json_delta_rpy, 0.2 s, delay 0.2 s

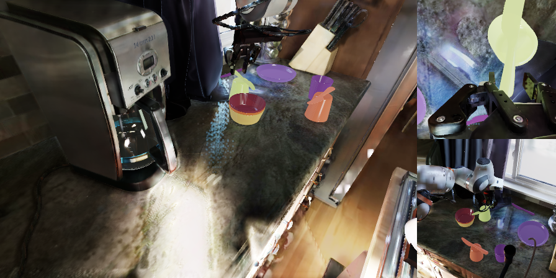R 688 -147 102, 12 -7 -99, 46 89 0, 45. Camera 230 534 422, 51 -59 -63, -74 -67 2

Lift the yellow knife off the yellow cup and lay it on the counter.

{"arm": {"position": {"x": 0.2, "y": -0.2, "z": -1.0}, "grip": 0.52}}
